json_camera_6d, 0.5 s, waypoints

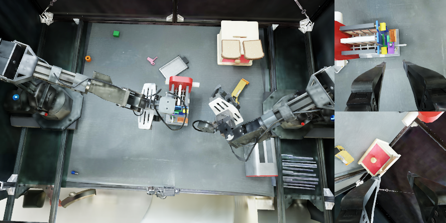R 203 -74 920, -2 -72 70, -67 -51 -54, 47. L -21 1 921, 50 20 84, -12 98 -16, 29. Camera 1035, -1 -26 -97
{"right": {"position": [0.203, -0.074, 0.920], "rotation": [-0.746, 0.475, 0.467, -0.666, -0.511, -0.543], "gripper": 0.047}, "left": {"position": [-0.021, 0.001, 0.921], "rotation": [0.855, 0.019, -0.518, -0.118, 0.980, -0.158], "gripper": 0.029}}

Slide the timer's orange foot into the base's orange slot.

{"right": {"position": [0.297, -0.110, 0.985], "rotation": [-0.556, 0.787, 0.265, -0.798, -0.595, 0.092], "gripper": 0.047}, "left": {"position": [-0.020, 0.002, 0.916], "rotation": [0.848, 0.025, -0.530, -0.126, 0.980, -0.155], "gripper": 0.030}}
